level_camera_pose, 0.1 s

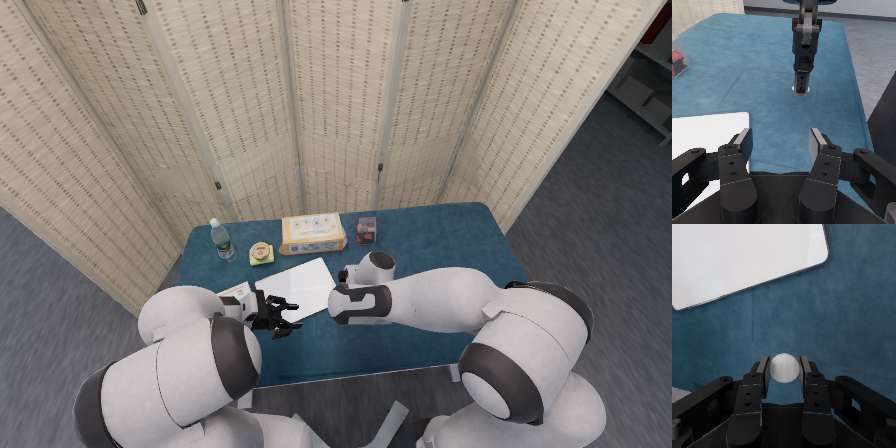R 27 1003 418, -28 96 -7, 94 29 17, 26. L -125 968 406, 83 51 24, 29 -1 -96, 51. Camera 1121, 0 78 63, 100 0 0
R507751354472596493594529517026 L469742352583551524529499404051

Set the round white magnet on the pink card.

R504751355470595492593531521000 L472743352582551525530500404046
